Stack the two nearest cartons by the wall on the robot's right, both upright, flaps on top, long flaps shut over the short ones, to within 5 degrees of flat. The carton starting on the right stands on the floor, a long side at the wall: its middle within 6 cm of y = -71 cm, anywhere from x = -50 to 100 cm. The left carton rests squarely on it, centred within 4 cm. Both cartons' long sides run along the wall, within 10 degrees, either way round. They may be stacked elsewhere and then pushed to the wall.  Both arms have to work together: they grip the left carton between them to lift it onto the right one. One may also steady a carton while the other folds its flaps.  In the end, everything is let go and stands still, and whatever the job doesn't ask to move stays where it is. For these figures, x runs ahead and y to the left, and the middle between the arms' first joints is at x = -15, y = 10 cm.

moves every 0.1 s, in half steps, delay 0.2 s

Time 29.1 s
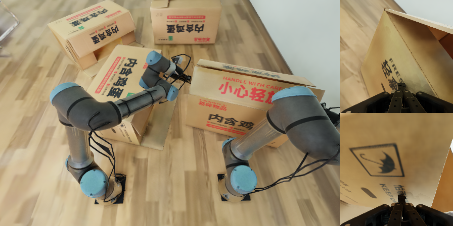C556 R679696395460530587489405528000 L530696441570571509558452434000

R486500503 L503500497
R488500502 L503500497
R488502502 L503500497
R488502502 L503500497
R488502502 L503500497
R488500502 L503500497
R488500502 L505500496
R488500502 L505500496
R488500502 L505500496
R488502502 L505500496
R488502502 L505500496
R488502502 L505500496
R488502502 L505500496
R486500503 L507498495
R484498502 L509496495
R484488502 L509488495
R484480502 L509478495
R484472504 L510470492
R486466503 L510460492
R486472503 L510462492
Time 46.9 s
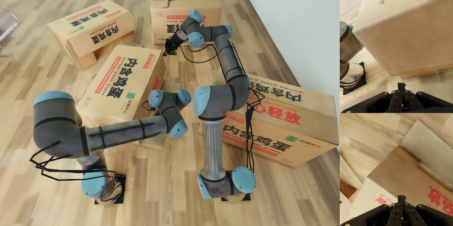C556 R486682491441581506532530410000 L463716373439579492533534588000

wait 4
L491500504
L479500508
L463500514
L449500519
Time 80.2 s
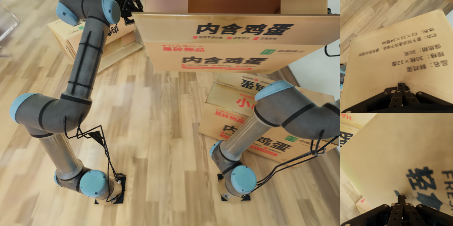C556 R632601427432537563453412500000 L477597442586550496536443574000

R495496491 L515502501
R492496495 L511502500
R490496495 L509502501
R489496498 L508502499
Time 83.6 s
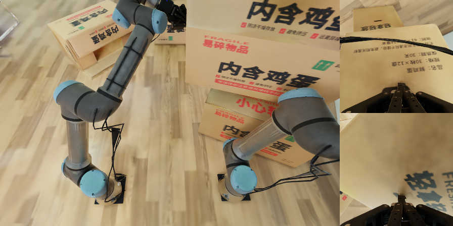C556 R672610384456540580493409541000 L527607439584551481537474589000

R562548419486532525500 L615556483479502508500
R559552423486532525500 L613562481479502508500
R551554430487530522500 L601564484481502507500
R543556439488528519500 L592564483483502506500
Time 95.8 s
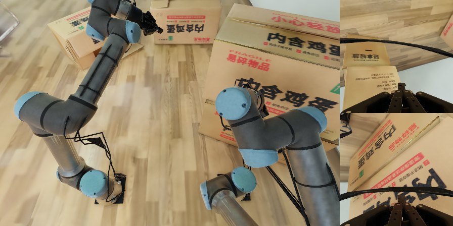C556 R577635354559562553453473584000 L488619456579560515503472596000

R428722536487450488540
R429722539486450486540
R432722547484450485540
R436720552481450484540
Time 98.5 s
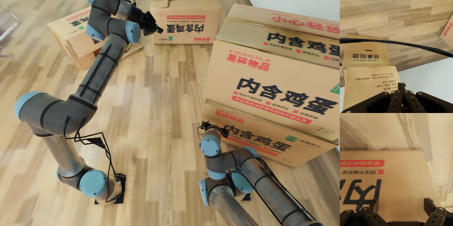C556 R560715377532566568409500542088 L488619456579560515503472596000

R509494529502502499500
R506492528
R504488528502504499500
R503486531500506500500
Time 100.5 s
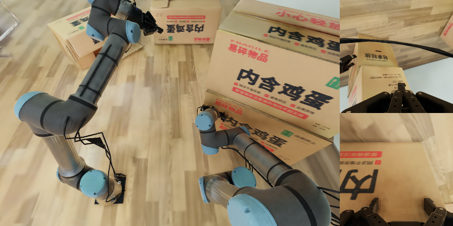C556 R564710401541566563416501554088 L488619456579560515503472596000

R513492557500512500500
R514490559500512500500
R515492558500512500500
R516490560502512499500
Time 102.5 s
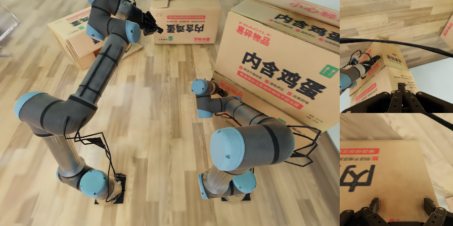C556 R575706438556566550433500574088 L488619456579560515503472596000

R535488566500516500500
R537488565500516500500
R539490564500514500500
R539490564502514499500
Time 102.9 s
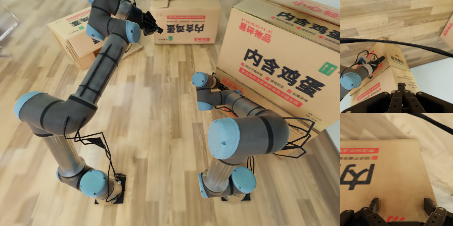C556 R579705446559566546438500578088 L488619456579560515503472596000

R541490564502514499500
R541490564502516499500
R543490563500516500500
R543490563500516500500
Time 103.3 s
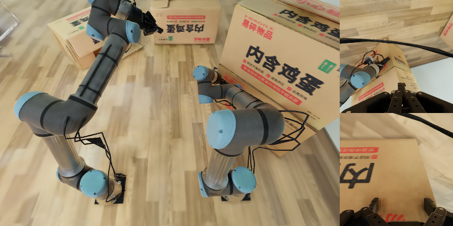C556 R584704454562566543443500582088 L488619456579560515503472596000

R545488562500516500500
R547488562500514500500
R546490560500514500500
R544490556500514500500
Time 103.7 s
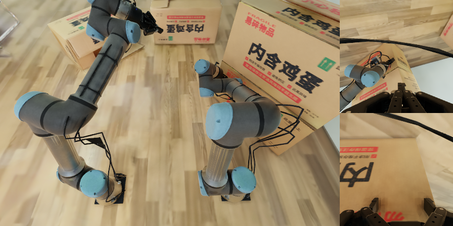C556 R589703461564566539448500585088 L488619456579560515503472596000

R539492547500512500500
R534492541500510500500
R523494528500508500500
R515496518
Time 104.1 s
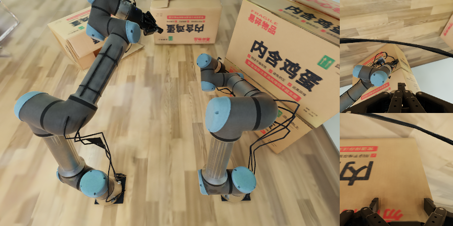C556 R594702467566566535453500588088 L488619456579560515503472596000

R510496509
R506498504
R503498503
hold
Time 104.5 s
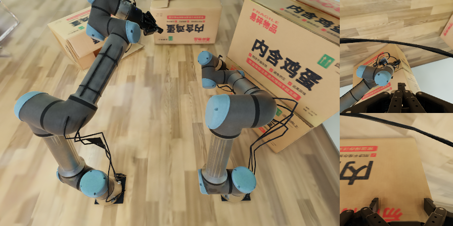C556 R595702469567566534454500589088 L488619456579560515503472596000

hold
hold
hold
hold
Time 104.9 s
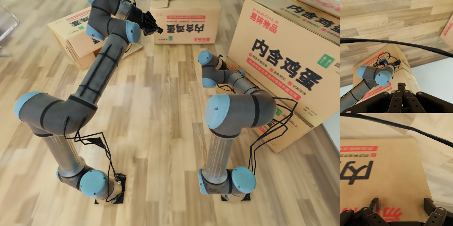C556 R596702470567566534455500589088 L488619456579560515503472596000

R507498506
R511496513502502499500
R521492522502506499500
R528492530500508500500
R535492536500510500500
R538492539500512500500
R543492541500512500500
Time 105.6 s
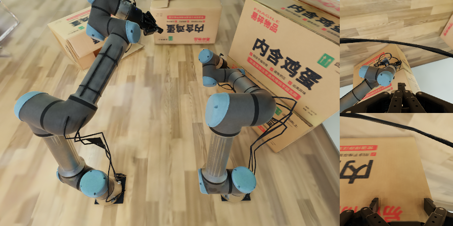C556 R598701472568566533456500590088 L488619456579560515503472596000

R547492544500514500500
R549492546500514500500
R549492546500514500500
R551494545500514500500
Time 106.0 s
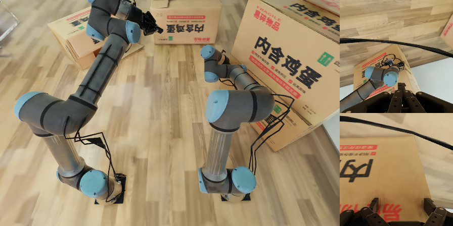C556 R603700478570566529462500592088 L488619456579560515503472596000

R551494545500514500500
R553494544500514500500
R552494542500514500500
R554494542500514500500
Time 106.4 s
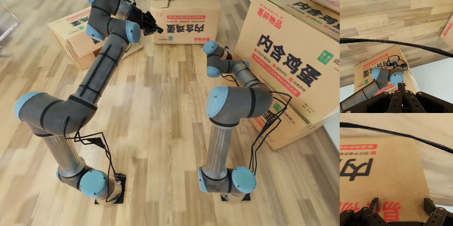C556 R609699483571566525467500595088 L488619456579560515503472596000

R554494542500514500500
R555494539500514500500
R557494538500514500500
R557494538500514500500
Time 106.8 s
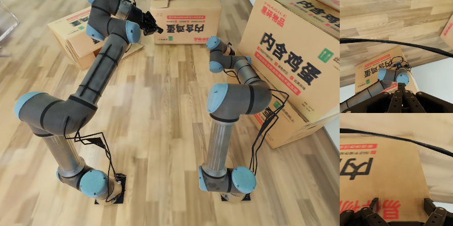C556 R616698488573565521473500596088 L488619456579560515503472596000

R557494538500514500500
R556494537498514501500
R556494535498512501500
R555494533498512501500
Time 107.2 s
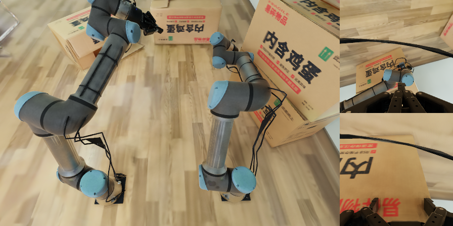C556 R623697493574565516479500598088 L488619456579560515503472596000

R554494531500512500500
R554494529500512500500
R553496527500512500500
R552496525500512500500
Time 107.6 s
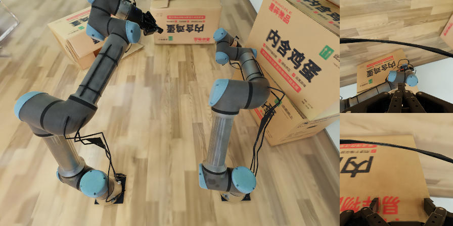C556 R629696497574566512484500599088 L488619456579560515503472596000

R550496526500512500500
R550496524500510500500
R547496523500510500500
R546496521500510500500
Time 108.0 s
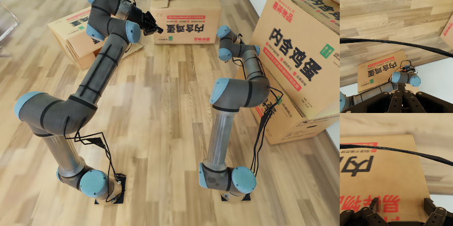C556 R635696500575566509488500599088 L488619456579560515503472596000

R544496520500510500500
R544496520500510500500
R543498518500510500500
R540498517500508500500
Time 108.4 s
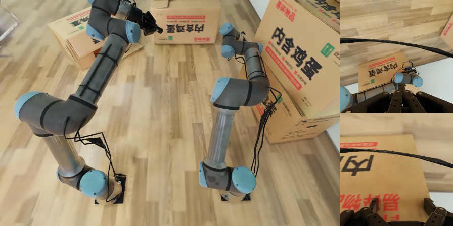C556 R641695503575566506493500600088 L488619456579560515503472596000

R540498515500508500500
R535498515500508500500
R533498513498506501500
R522498509
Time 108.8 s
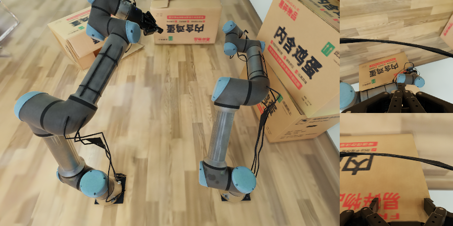C556 R645694505576565503496500600088 L488619456579560515503472596000

R515500505
R510500503
R504502500
hold
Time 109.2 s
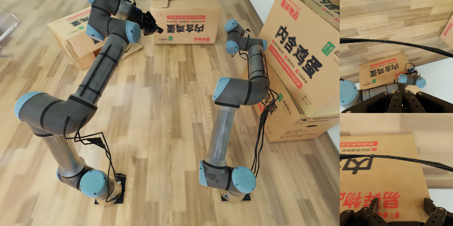C556 R648694506575566502498500600088 L488619456579560515503472596000

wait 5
R482500498
R464498496
R434480482500504500500
R403460468
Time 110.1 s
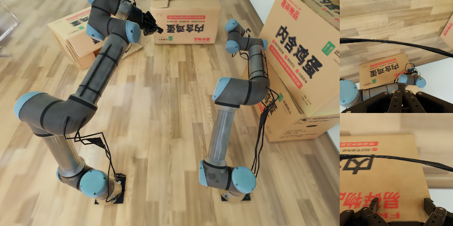C556 R648695506575566501498501600088 L488619456579560515503472596000

R388424441502510499500
R382400418500512500500
R381382399499514498500
R383370388499514498500
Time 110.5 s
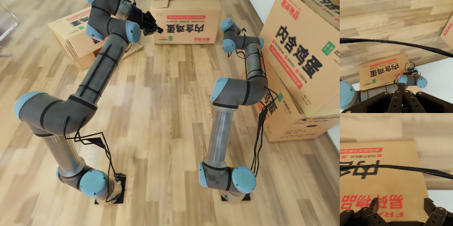C556 R637690501575566499501501600088 L488619456579560515503472596000

R385366381499514498500
R385364376499514498500
R387364374501514497500
R388362371501514497500
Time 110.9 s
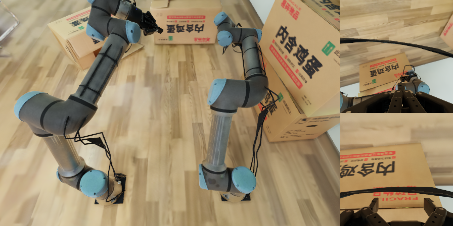C556 R623675488575566494507501600088 L488619456579560515503472596000

R396370377503512497500
R403374383503510497500
R420394402503508497500
R435412418503506497500
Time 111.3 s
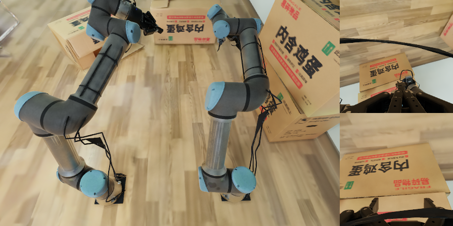C556 R611660473575565489513501599088 L488619456579560515503472596000

R456438444
R471460464
R484474480
R489484489
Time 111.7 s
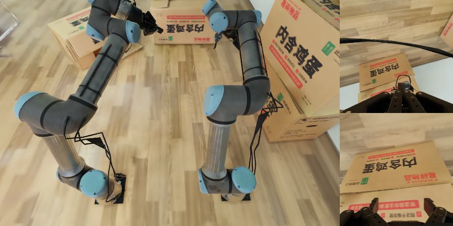C556 R604651465576564488516501599088 L488619456579560515503472596000

R493488494
R494490496
R497492497
R497494499
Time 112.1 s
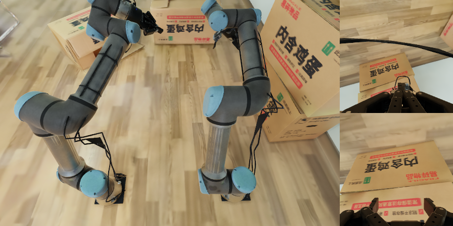C556 R603650463576564488516500599088 L488619456579560515503472596000

hold
hold
hold
hold
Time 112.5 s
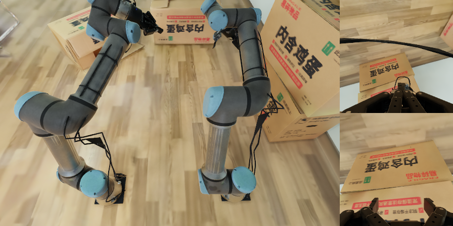C556 R602649463576564488516500599088 L488619456579560515503472596000

hold
hold
hold
hold
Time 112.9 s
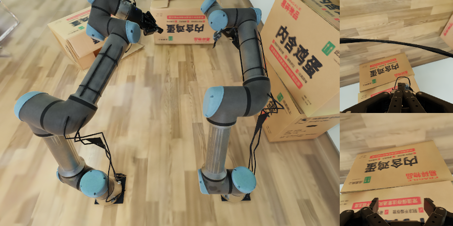C556 R602649463576564488516500599088 L488619456579560515503472596000

hold
hold
hold
hold
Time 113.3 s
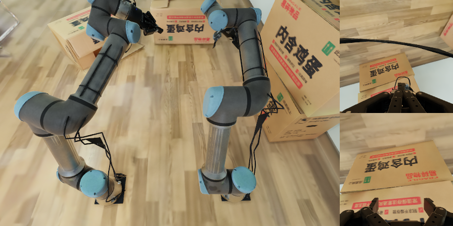C556 R602649463576564488515500599088 L488619456579560515503472596000

hold
hold
hold
hold
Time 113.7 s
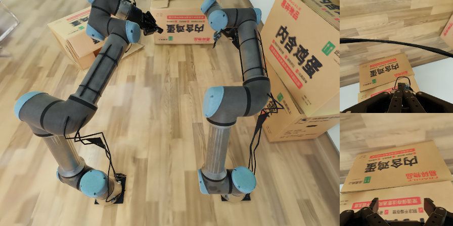C556 R602649463576564488516500599088 L488619456579560515503472596000

done
